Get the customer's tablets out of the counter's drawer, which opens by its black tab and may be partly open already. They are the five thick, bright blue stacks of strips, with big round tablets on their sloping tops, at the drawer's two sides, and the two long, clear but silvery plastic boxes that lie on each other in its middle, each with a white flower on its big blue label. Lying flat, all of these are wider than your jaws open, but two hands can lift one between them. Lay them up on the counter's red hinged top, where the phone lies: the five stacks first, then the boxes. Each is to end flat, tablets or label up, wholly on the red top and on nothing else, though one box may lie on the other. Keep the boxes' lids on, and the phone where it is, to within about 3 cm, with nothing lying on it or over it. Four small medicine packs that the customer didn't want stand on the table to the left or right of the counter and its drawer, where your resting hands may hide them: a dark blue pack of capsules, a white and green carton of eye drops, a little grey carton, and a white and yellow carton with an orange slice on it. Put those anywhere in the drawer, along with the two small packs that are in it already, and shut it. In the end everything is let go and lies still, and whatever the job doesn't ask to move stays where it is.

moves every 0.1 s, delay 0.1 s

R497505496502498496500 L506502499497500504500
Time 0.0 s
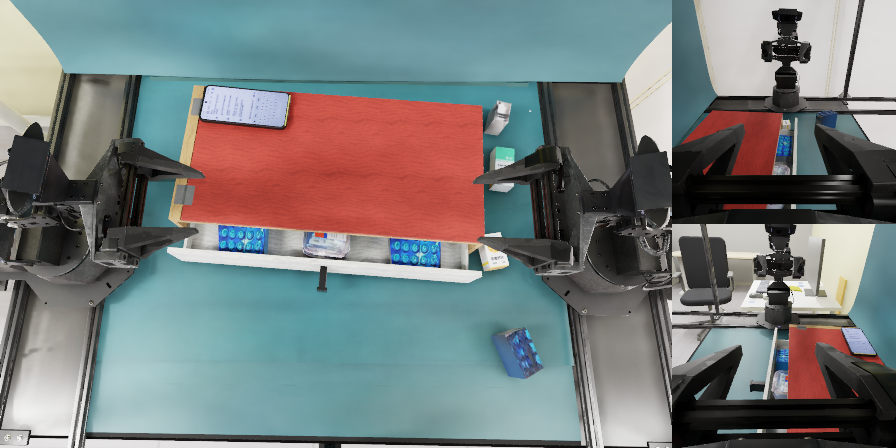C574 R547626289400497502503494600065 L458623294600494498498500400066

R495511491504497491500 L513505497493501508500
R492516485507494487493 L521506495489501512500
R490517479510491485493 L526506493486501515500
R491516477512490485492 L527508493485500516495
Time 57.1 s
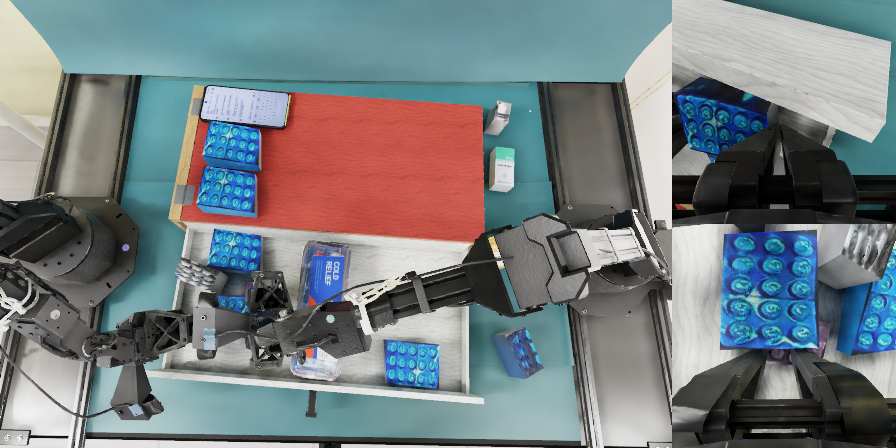C574 R468695264458589519498478598018 L441696260542589514410543496000

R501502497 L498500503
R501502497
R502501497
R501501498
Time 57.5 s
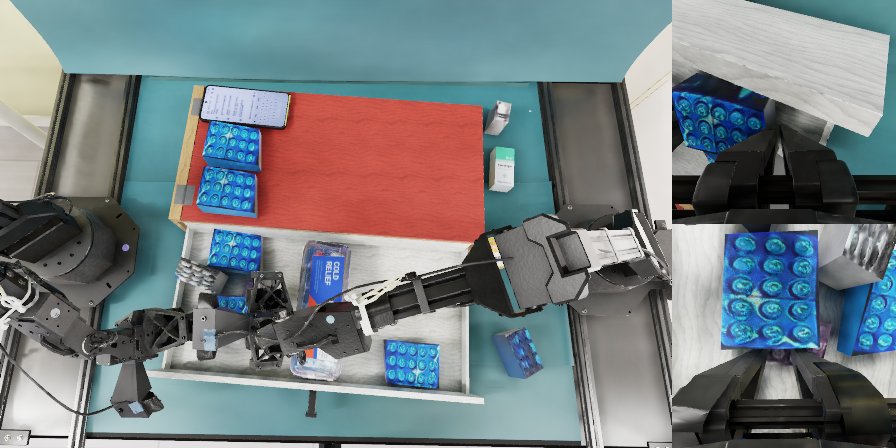C574 R468695264458589519498478598018 L441696261542590515410543496000

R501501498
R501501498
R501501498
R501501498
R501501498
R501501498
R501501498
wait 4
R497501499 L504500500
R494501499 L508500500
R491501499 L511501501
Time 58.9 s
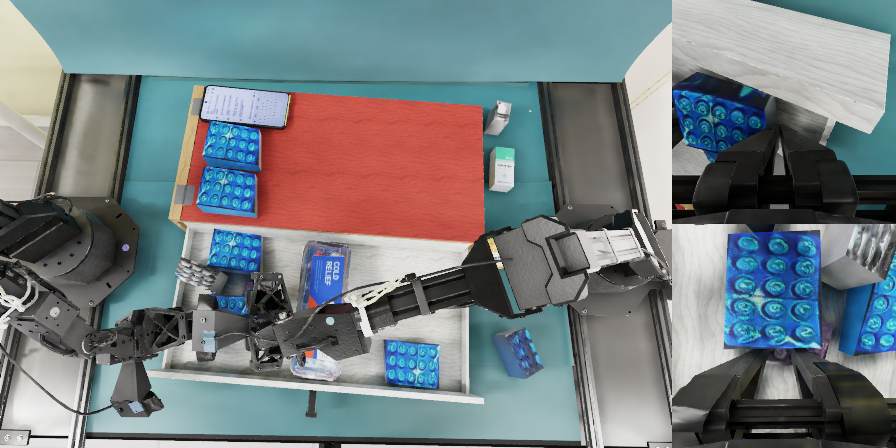C574 R468695263459589519498478598018 L441696261542590515410543496000

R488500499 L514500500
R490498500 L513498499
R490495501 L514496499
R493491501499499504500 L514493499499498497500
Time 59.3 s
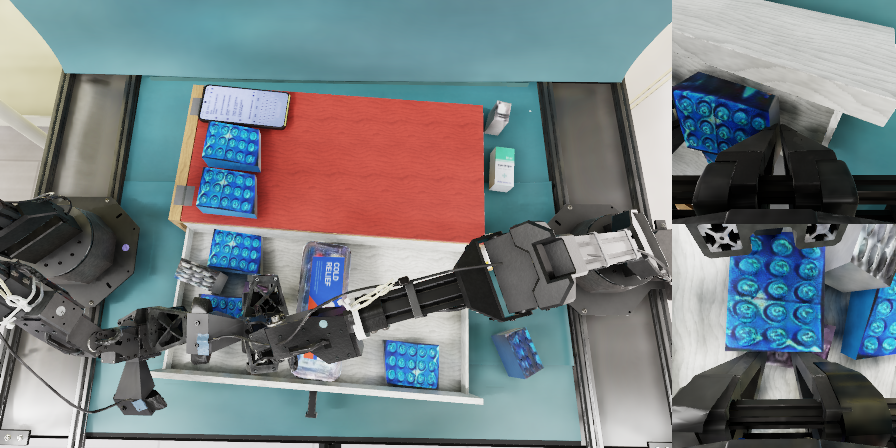C574 R467696262462590520498477597018 L441697261540590515409541497000

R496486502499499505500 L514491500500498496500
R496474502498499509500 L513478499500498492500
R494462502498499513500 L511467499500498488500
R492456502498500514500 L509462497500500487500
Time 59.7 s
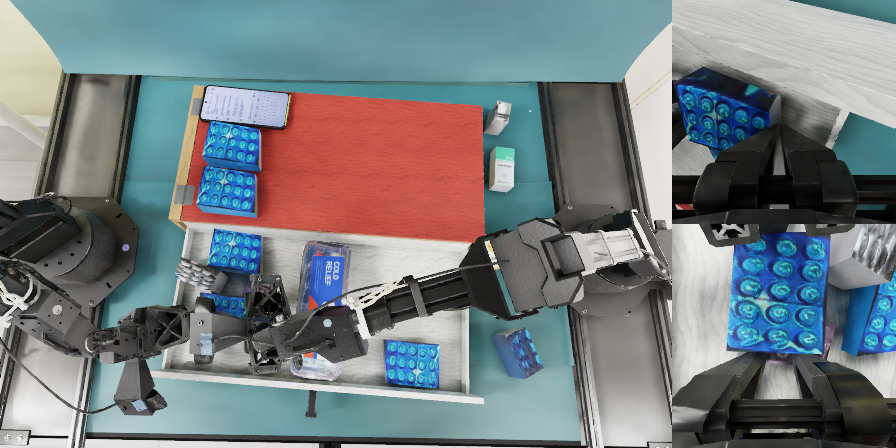C574 R468695262459589519498479598018 L442693262544588516411545496000

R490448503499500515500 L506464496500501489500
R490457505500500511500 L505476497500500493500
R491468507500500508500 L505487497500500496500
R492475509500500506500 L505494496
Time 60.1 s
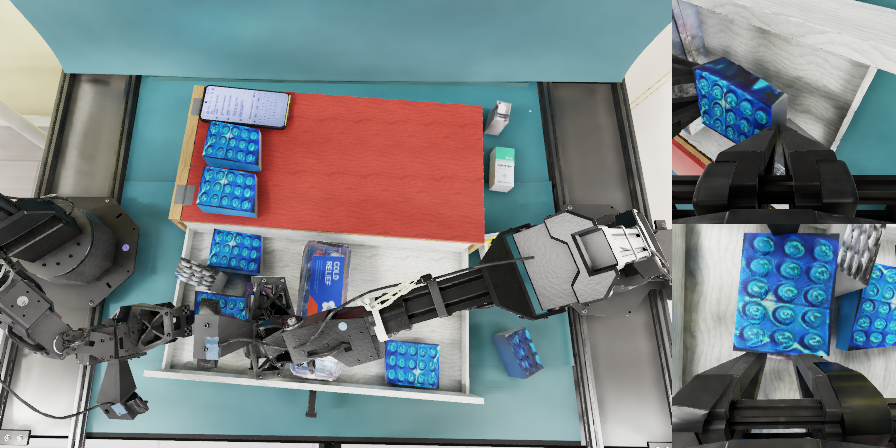C574 R468688260451586517499480598018 L443684262552584517416554497000

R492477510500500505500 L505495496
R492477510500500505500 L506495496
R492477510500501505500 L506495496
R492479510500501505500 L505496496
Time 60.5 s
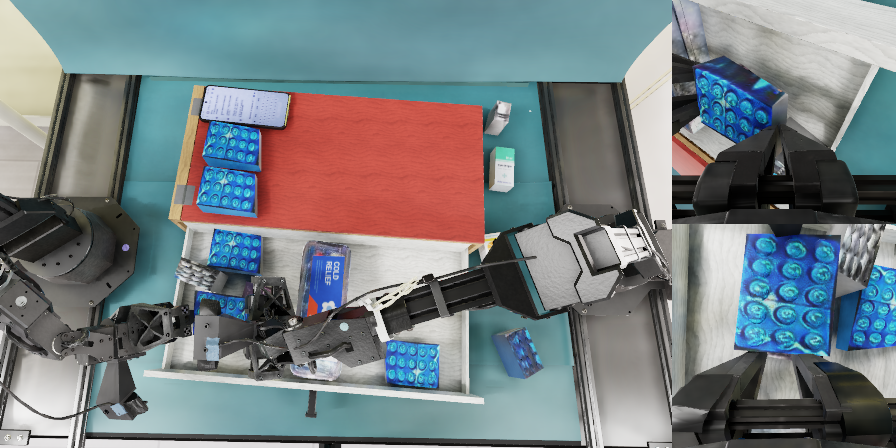C574 R468687260451585517499480598018 L443684262553583517416554497000

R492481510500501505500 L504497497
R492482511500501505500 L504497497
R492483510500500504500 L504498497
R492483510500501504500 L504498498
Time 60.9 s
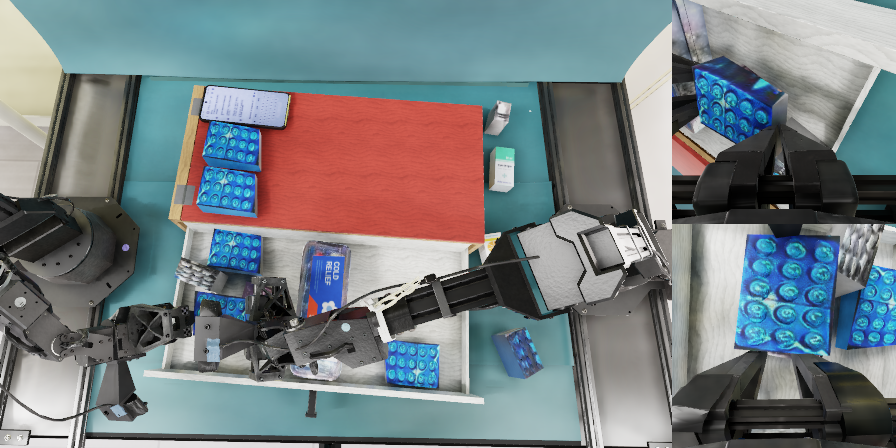C574 R468686260450585517499480598018 L443683262553583517416554496000

R491483510500501505500 L504498498
R492483510500501504500 L504498498
R491483510500501505500 L504498498
R491483510500501505500 L504498498
R491483510500501504500 L504498498
R492483510500501504500 L504498498
R491483510500501505500 L504498498
R500500500500500500500 L500500500500500500500
hold
R499498501
R499498503
R499498503
R496497503 L503500500
R493494502 L507500500
R493484503 L507490500
R493474503 L506480501
R492457505500501503500 L505464502
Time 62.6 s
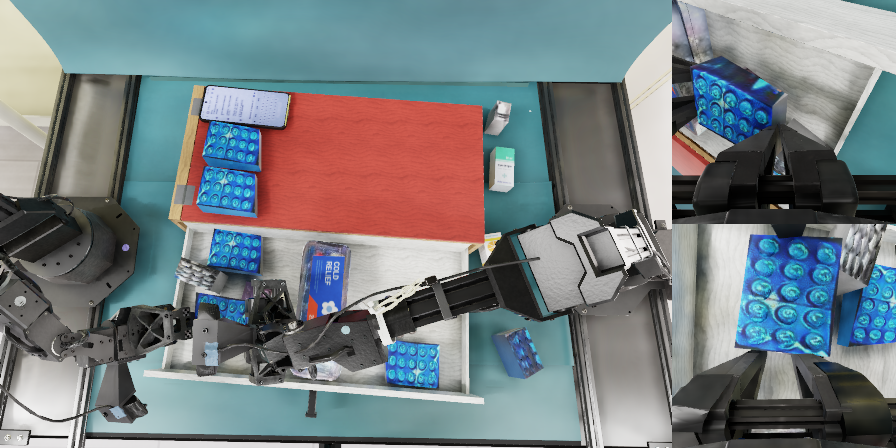C574 R469684258452586517498480598018 L443682261553583516416554498000

R493444505500501504500 L505453502499499498500
R502440514500501504500 L514453511
R511444522500501504500 L524458520499500498500
R519463532500502504500 L532474528
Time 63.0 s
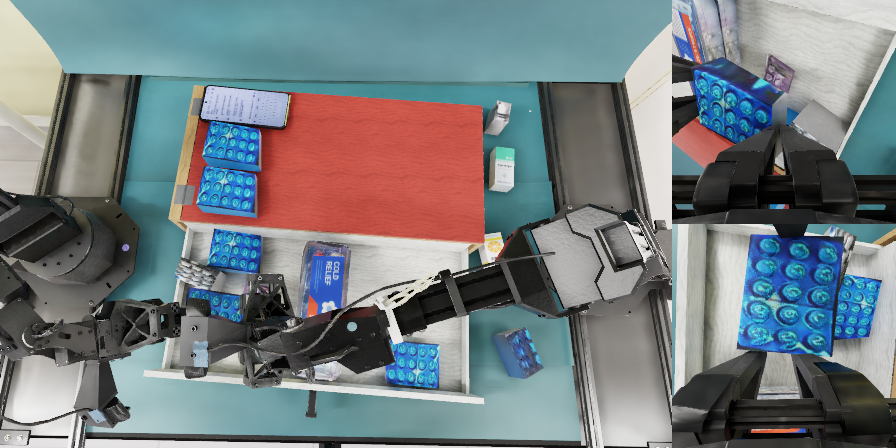C574 R470670259452586517499480598018 L445668263553583515416554500000

R522479539500502504500 L535487531
R520489540500502504500 L534495529
R520492540500502504500 L534496527
R521493539501502504500 L536496526499500498500
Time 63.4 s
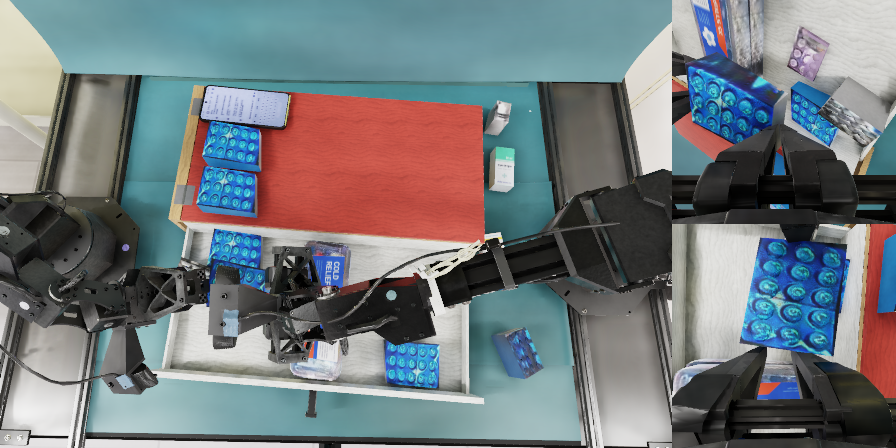C574 R480664268452586517500480598018 L455664273553583516416554499000

R520493538501502504500 L535497525
R520493538501501504500 L535497525
R521494539501501504500 L536496524499501497500
R520494538501501504500 L535496523498501497500
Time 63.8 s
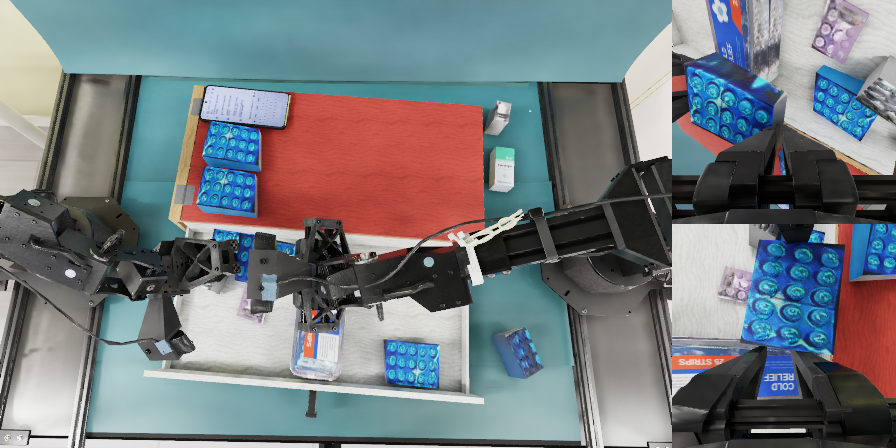C574 R490664277451585518502480598018 L465664283553583517416554499000

R520494537501501504500 L536496523498501497500
R521496536501501503500 L538495524498501497500
R520497533500501503500 L536494522498501497500
R521498532500501503500 L537494522498501496500
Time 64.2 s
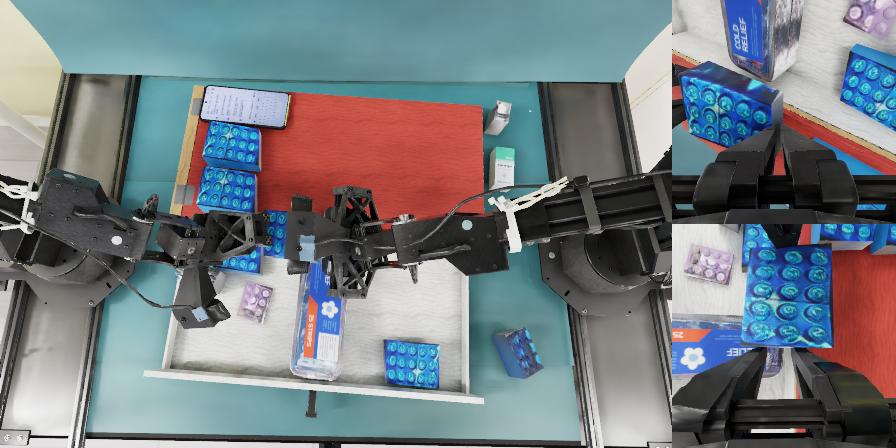C574 R500663289450584519504480598018 L474665293552584517415553500000

R522499532 L539493522498502496500
R521500530 L537493521498502496500
R522501531 L537493522498501495500
R522501531500501502500 L539492522498501495500
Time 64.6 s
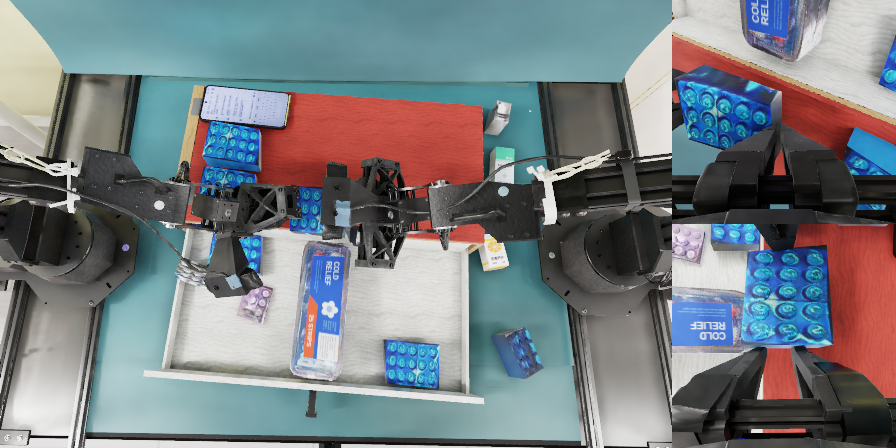C574 R509662299449584520504479598018 L484665302552584516415553501000

R521502530 L538492520498501495500
R522502530500502502500 L539492521498501495500
R524504531 L540492521498502495500
R522504529 L539491519498502494500
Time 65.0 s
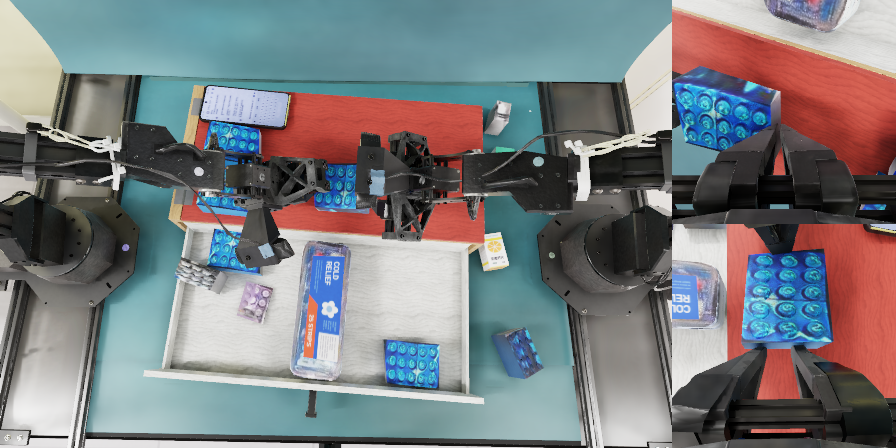C574 R519662308448583521505479598018 L494666312552584516415552501000

R523505530499502502500 L539491519498501494500
R524507530 L541491519498501494500
R522507528 L540490517499502494500
R522508529498502501500 L539491517499502495500
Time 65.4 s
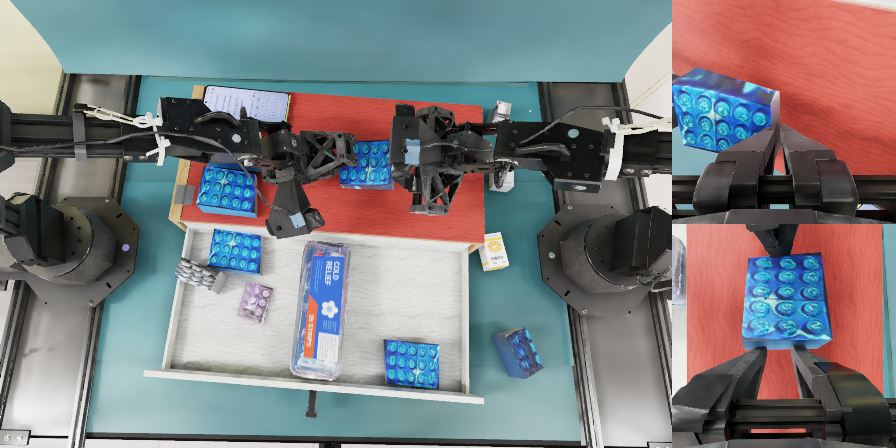C574 R529661319446582522506478597018 L504666323552584515415553501000

R524509529498502501500 L540490516499502495500
R523510528498503501500 L539490515499502494500
R523510528498503501500 L539490515499502494500
R524510528498503501500 L541490515499503495500
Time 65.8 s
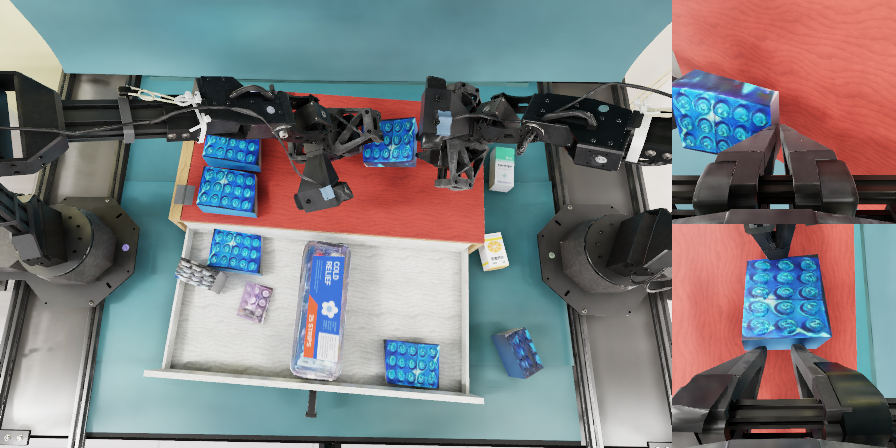C574 R539662329445581523506477597018 L514668332553584515415553501000

R523510527497503501500 L539489514499503495500
R524511527496503500500 L539489513498502494500
R525511527496503500500 L541489513499502494500
R520511521496503500500 L537487508499503494500
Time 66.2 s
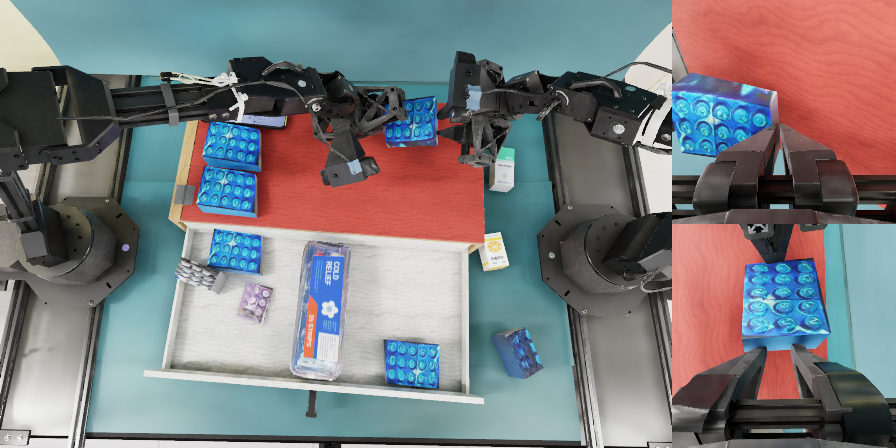C574 R548662339445580524507475597018 L523669342553584514415553501000

R515517514495503498500 L529492501499503497500
R510522508495502496500 L523496496499503499500
R506527503495501493500 L517498491499503501500
R503528500496501491500 L513499488500503502500
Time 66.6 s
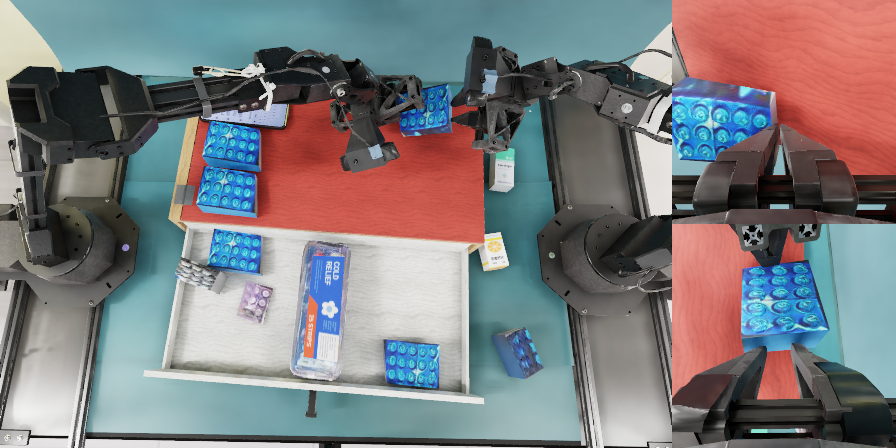C574 R554664345446580526509475596018 L529673348551585513414551500000

R501527498496501490500 L511497487500503503500
R499523496496500490500 L509500486500502504500
R499519496497499491500 L507499486499502504500
R498515498497499492500 L506497486499502504500
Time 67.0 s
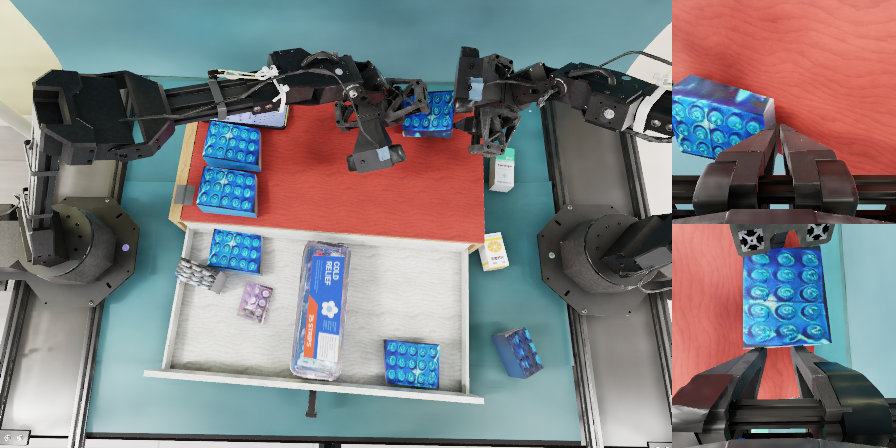C574 R556670345455585525508476597018 L530675348544589514410544501000

R500512498497500494500 L504496486
R502510499497500496500 L500497487
R504507499497500498500 L499494487
R506506500497500498500 L497492487
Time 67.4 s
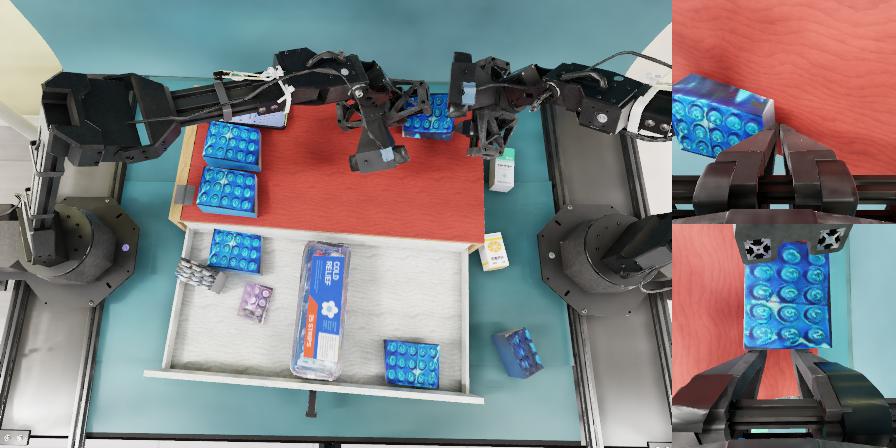C574 R556671344458587525506475597018 L530676348541590514409541502000

R508500500497501498500 L495484487
R510495500497502498500 L495477488
R510484501497501498500 L494465490
R510475502497501498500 L495452492499502497500
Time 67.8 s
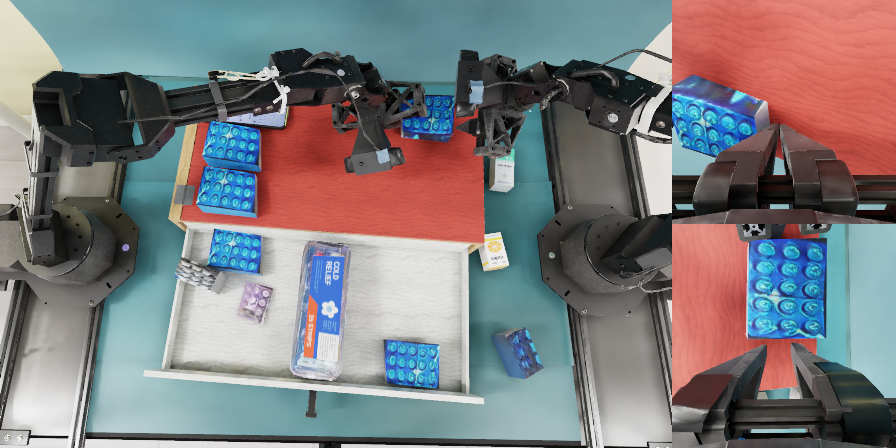C574 R558667343458588524505475597018 L528675346539591513408539501000

R502478497498501498500 L485451488499502496500
R494484492499501498500 L477455484499503495500
R489490487500500498500 L471462481499503495500
R479496482 L468473479499502497500
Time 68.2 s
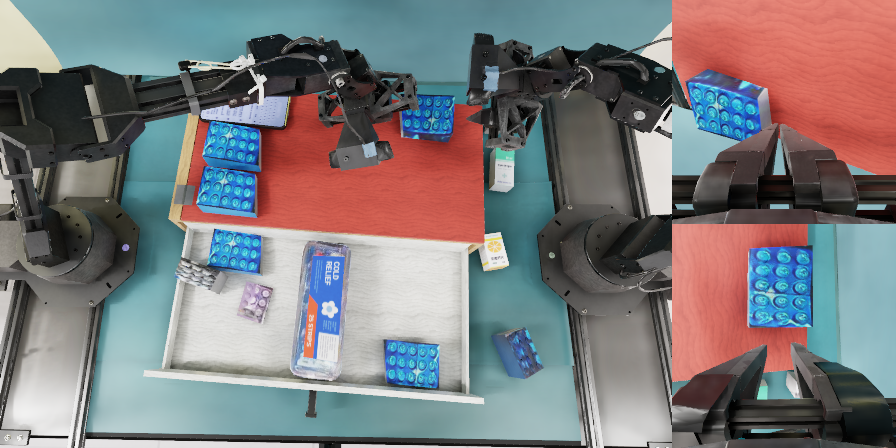C574 R559658341459587526506474596018 L521665343539591511408539503000

R471501481500499498500 L466480477499502497500
R466504479500498497500 L465484474498503497500
R476507487499499497500 L477487479498502497500
R475508487499499497500 L478489479498502497500
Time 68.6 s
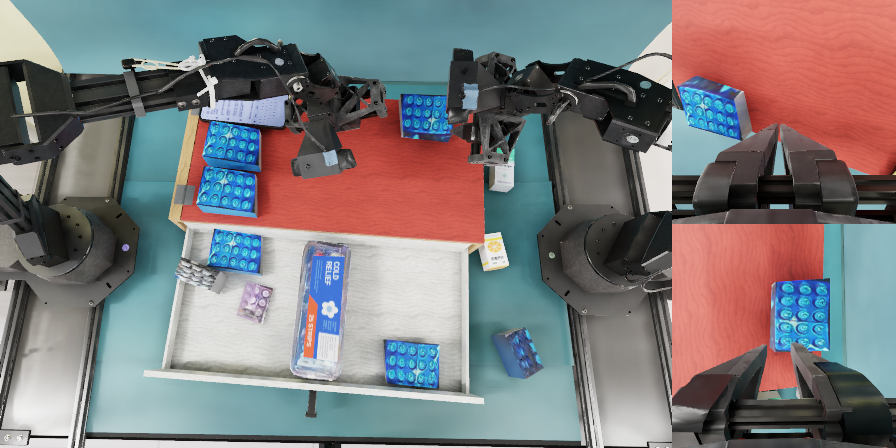C574 R550655334458587527504472596018 L509661337540591509408540504000

R471508485 L473491475498503498500
R464508479500499497500 L468491472498503498500
R474509485500499497500 L479491477499502497500
R474510485500499497500 L478493477499502498500
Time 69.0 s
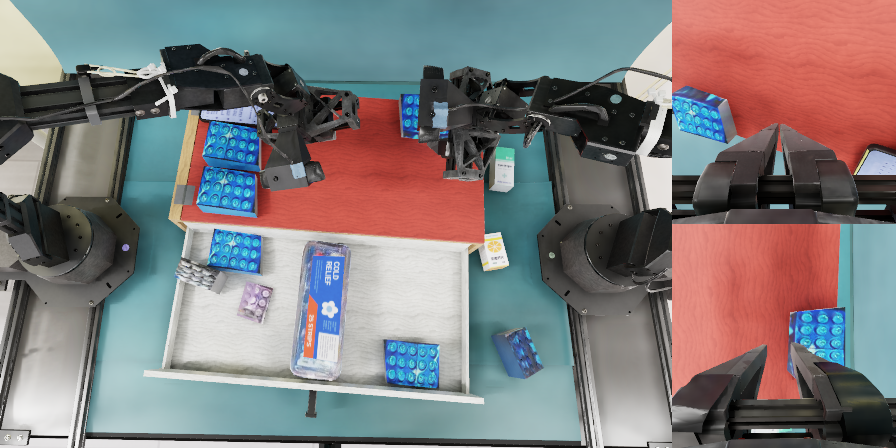C574 R540655328458587527503472596018 L499660331540591508408540504000

R471509485500500497500 L473495475498503498500
R465509479501499497500 L468495472498502498500
R475509485501499496500 L478495479498502498500
R475509486501500496500 L478496478498502498500
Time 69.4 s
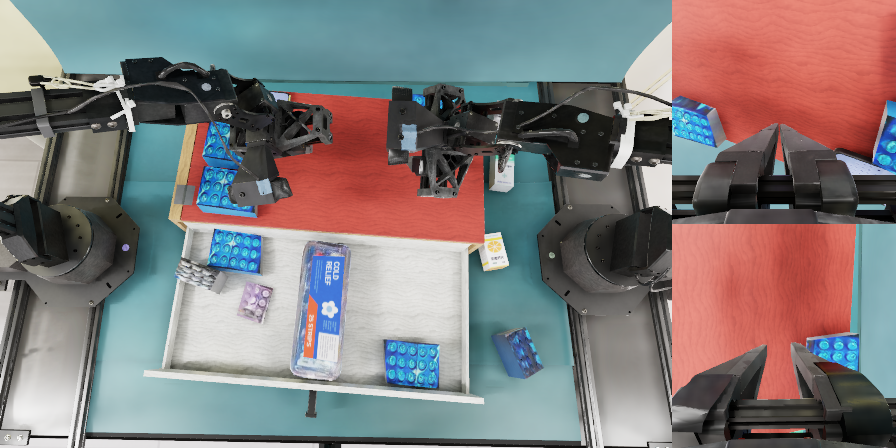C574 R531655322458586528502470595018 L490659325541591506409540506000

R470509485501500497500 L472498476498502499500
R465510480501500497500 L467497472498503499500
R474509485500499497500 L478498478498502499500
R475509486501500497500 L477499479497501499500
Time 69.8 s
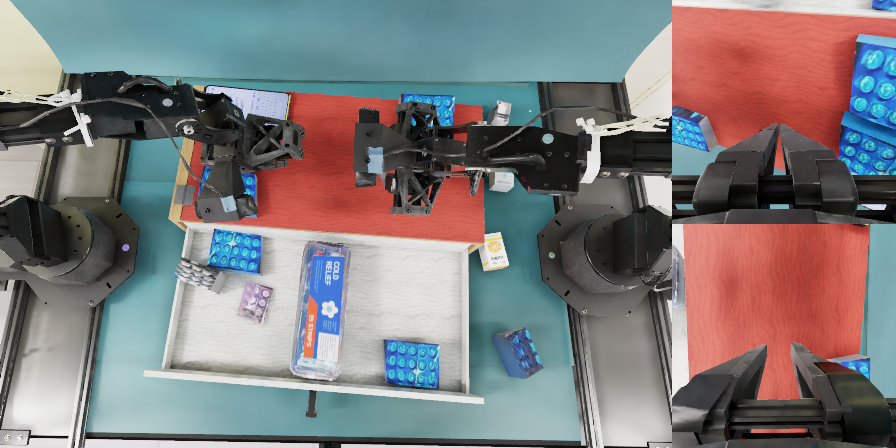C574 R521655315458586529501468595018 L480658319541591505409541508000

R470509484501501497500 L472501476497501500500
R465509480501500497500 L467501472497502500500
R475510485501499497500 L477501479498502500500
R475510486501500497495 L476502479498502500500
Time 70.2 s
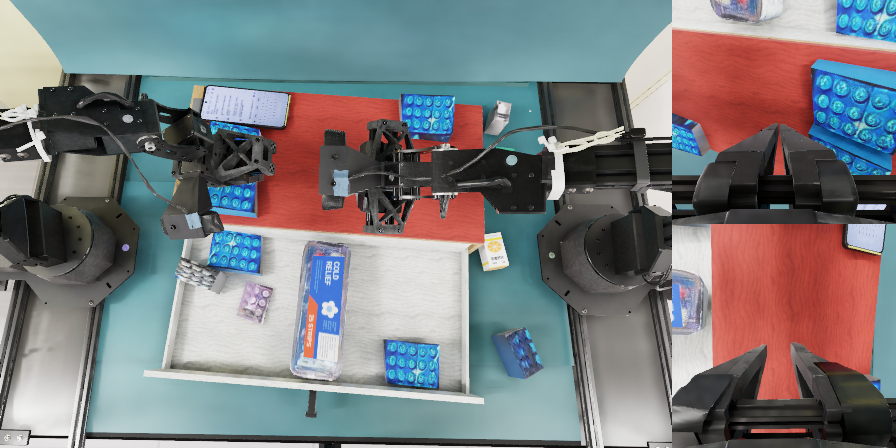C574 R511655309458586530500467595018 L471657313541591503409541508000

R470509484502501497495 L471503477497502500500
R465509479502500497500 L466503473497502501500
R475509484501500497500 L476503479497501501500
R475509486501500497500 L476505479497502501500
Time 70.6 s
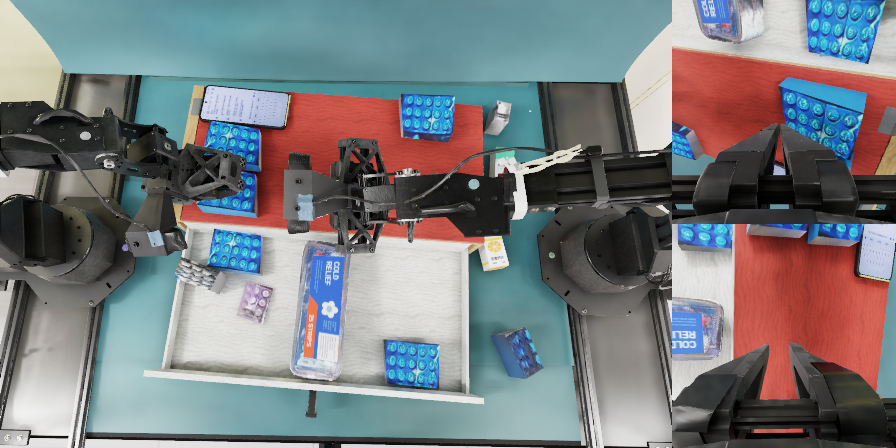C574 R502655303459586531499466594014 L461657306542591502409541509000

R470510485502500497500 L472507478497502501500
R466511481502500498500 L467507474497503501500
R476511485 L477506480498502501500
R476515486502500498500 L479512481498502502500
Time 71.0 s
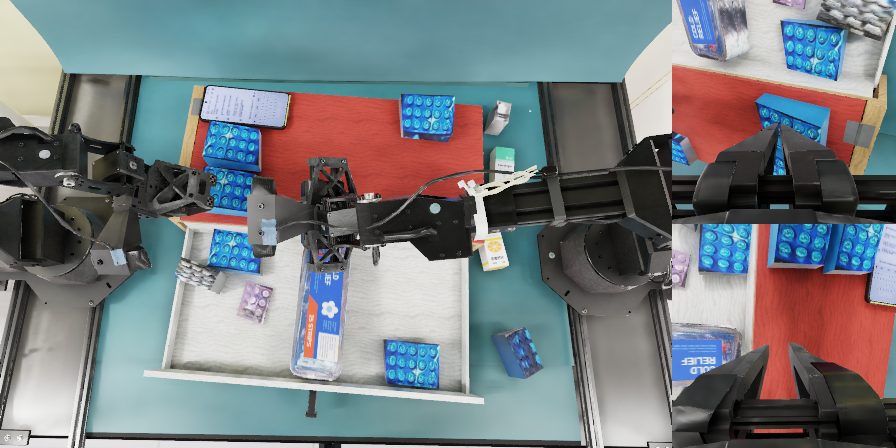C574 R492656297459585532498464593014 L452657300542591500410542510000

R472519487502501498500 L478519480497502502500
R467524484503500497500 L475522477497503502500
R477520489502500497500 L483517484497502502500
R482524493 L490522487498503502500
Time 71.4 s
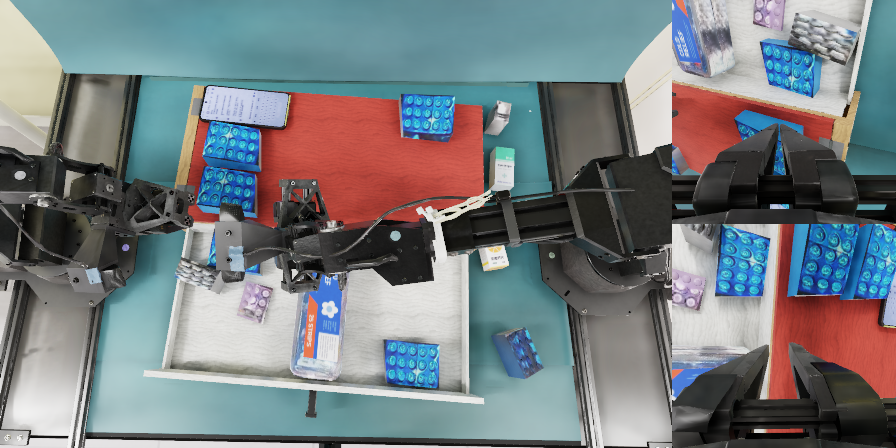C574 R483660291460585533496462592014 L444661294542591498410542510000

R483527497502501499500 L494527490497502502500
R484530497 L495529489497502502500
R486527496 L495526490498502502500
R489523497501500499500 L495523491498502502500
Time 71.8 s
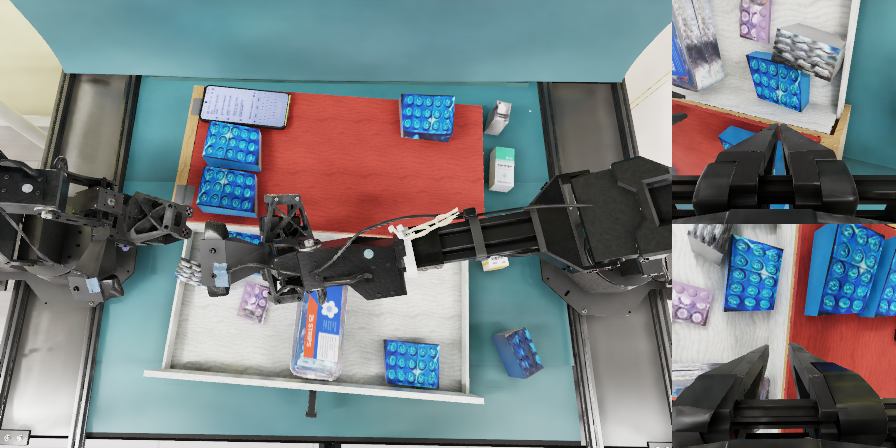C574 R477668289460585535496460592014 L442668292542591496410542512000

R491519499 L498520493498501502500
R494517500 L499519495498501503500
R495516502501501499500 L499517495498501503500
R496515502 L499516496498501502500
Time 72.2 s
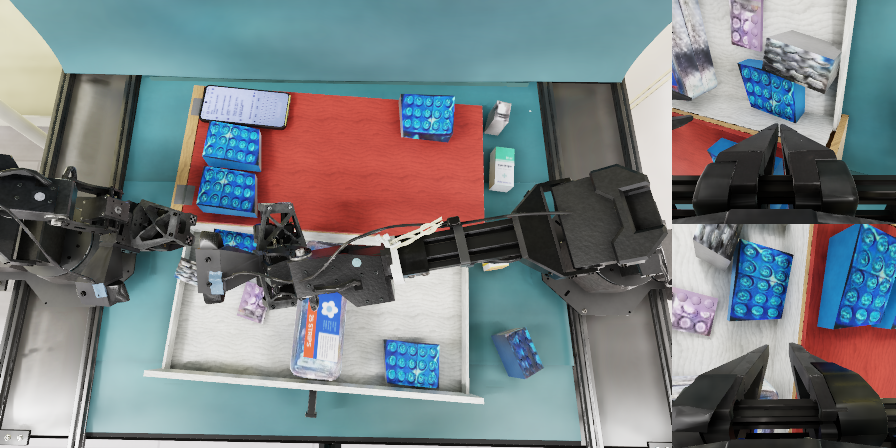C574 R475672288460585535495460591014 L442673291542591495410542512000

R497515502 L499515496
R497514501 L499515496498501502500
R497515502 L499514497498501503500
R498512502 L498511497
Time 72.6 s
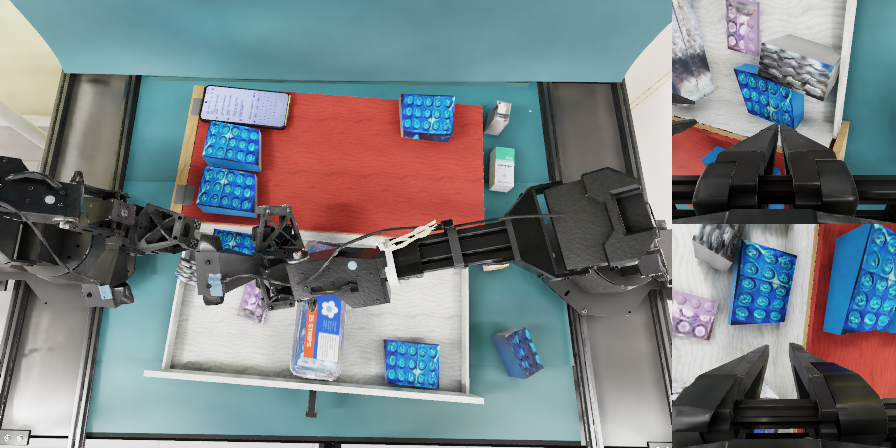C574 R474675288460584535495459591014 L443676290542591493410542513000

R499508502 L498508498
R499506502 L497507498
R499506502 L497507498
R499507502 L498506498
R499506502 L497506498
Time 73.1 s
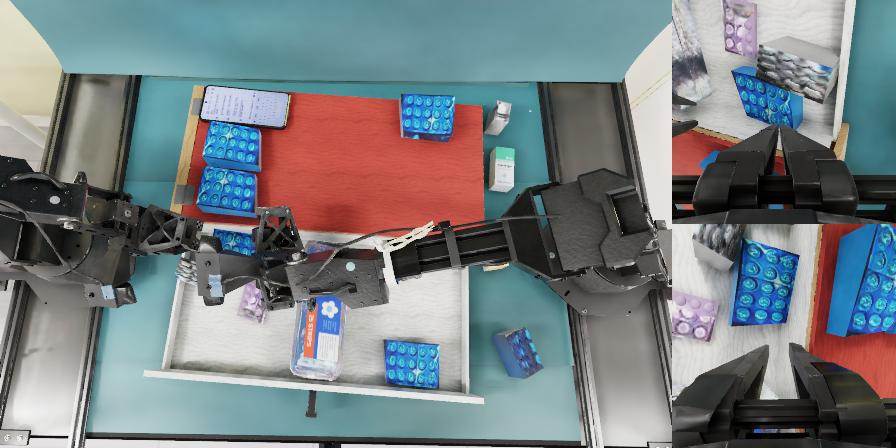C574 R474676288460585535495459591014 L443677290541591493410542513000

R500505502 L498504498
R500503502 L499503499
R500502501 L499502499
hold
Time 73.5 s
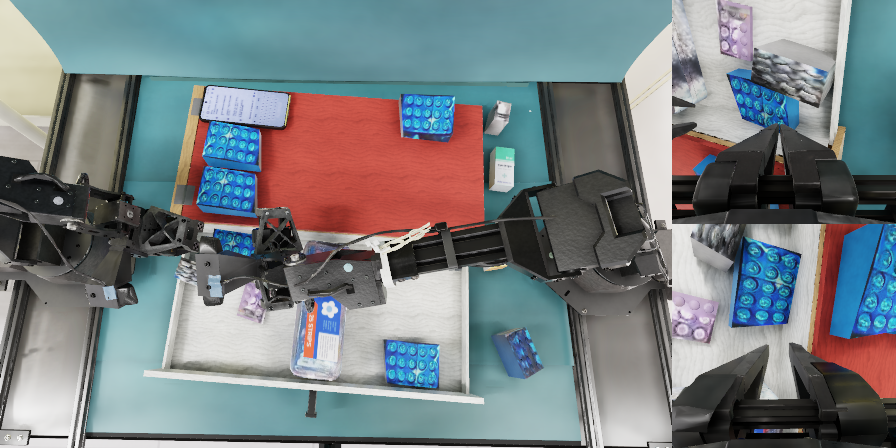C574 R474678288461585536495459591014 L442678290540591492409540513000

hold
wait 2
R500506499501500500500 L499506498498500500500
R499512497 L496514496496500500500
R499517495 L495517496495500500500
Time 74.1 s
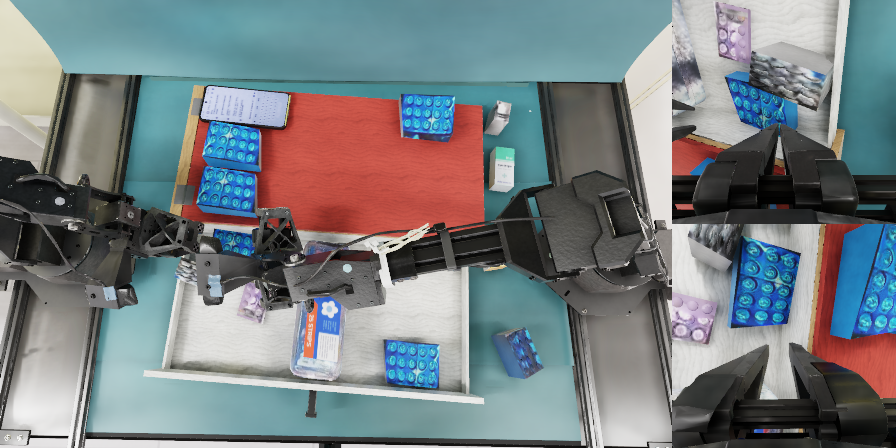C574 R473679289461584537496459591014 L442680289539591491409540513000

R500517493501500499500 L496516497495499500500
R501523495 L498521499496499501500
R501527496 L499524501
R502527499 L500523503
